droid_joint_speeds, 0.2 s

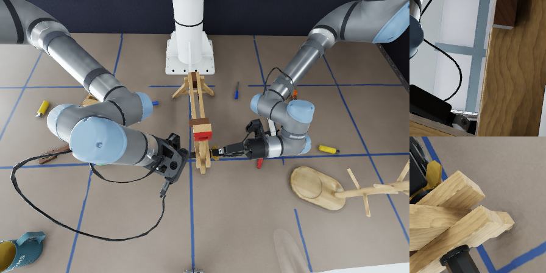R joints 49 -32 55 -64 143 3, 626 -46 155, -20 36 -91, 81 -46 -36, 0. L joints -44 -132 -60 -41 116 231, 619 80 148, 7 -100 -1, -13 0 -99, 20. Camera 807 5 703, -41 7 -91, 6 100 5

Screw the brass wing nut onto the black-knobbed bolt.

[0.00, 0.00, 0.00, 0.00, 0.00, 0.00, 1.00, 0.03, 0.01, -0.02, 0.04, -0.10, 1.01, 1.00]
